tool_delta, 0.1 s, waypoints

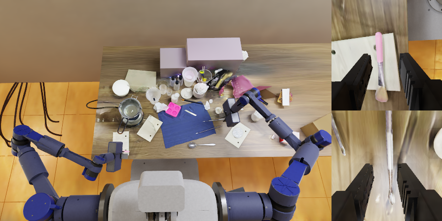R 367 1284 423, -10 99 -2, -10 1 99, 20. L -253 1229 191, 16 96 23, -6 25 -97, 23. Camera 1310, 0 94 35, 100 0 0

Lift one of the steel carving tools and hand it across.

R499508513499500500499 L496498504499500500501
